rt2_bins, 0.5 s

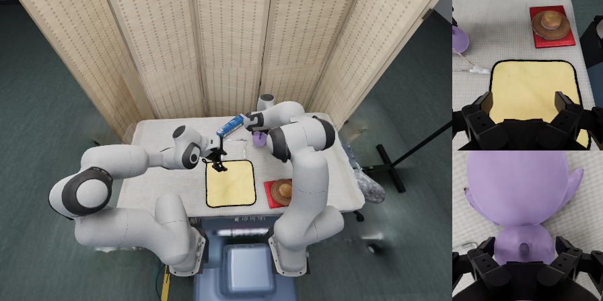R 617 -165 59, 0 -2 -100, -32 -95 2, 85. L 353 55 193, 2 -57 -82, -100 -3 0, 85. Camera -172 40 1135, 53 1 -85, 0 -100 -1

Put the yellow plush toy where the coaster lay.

0 128 128 127 128 128 128 0 128 128 128 128 128 128 1
